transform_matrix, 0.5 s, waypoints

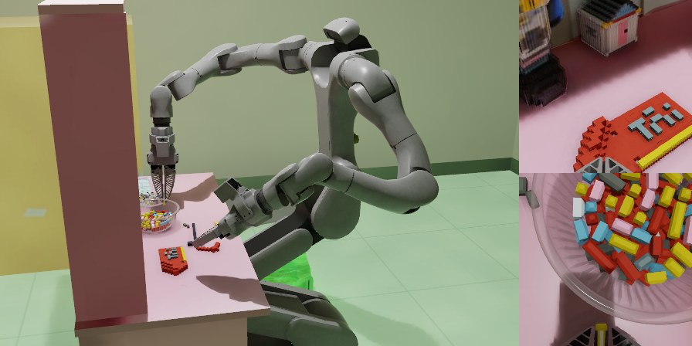R 247 -209 51, 5 21 -98, 99 -12 3, 5. L 222 226 94, 62 -49 -62, -62 -78 0, 0. Base. Camera 477 1643 812, -27 -90 -34, -96 29 0
right matrix: 0.111 0.992 0.054 0.247 0.971 -0.120 0.205 -0.209 0.210 0.029 -0.977 0.051; gripper: 0.005
left matrix: 0.484 -0.621 0.617 0.222 -0.382 -0.784 -0.490 0.226 0.788 0.001 -0.616 0.094; gripper: 0.000
base: 0.000 0.000 0.000

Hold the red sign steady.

right matrix: 0.103 0.993 0.051 0.237 0.970 -0.112 0.214 -0.221 0.218 0.027 -0.976 0.104; gripper: 0.003
left matrix: 0.486 -0.618 0.618 0.223 -0.378 -0.787 -0.488 0.226 0.788 0.003 -0.616 0.093
